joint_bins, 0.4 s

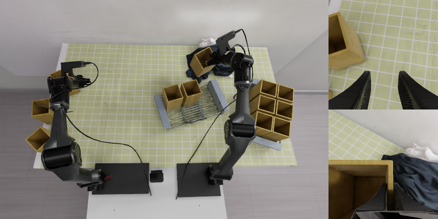R joints -5 113 -120 20 58 -39, 542 -286 277, 68 22 -70, 44 -89 15, 6. L joints 12 98 -87 0 49 3, 446 371 214, 55 14 -83, 13 -99 -8, 29. Camera 3 0 982, 35 -5 -94, -4 -100 4

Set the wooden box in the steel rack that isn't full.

117 113 158 124 132 138 0 139 155 93 130 143 109 77
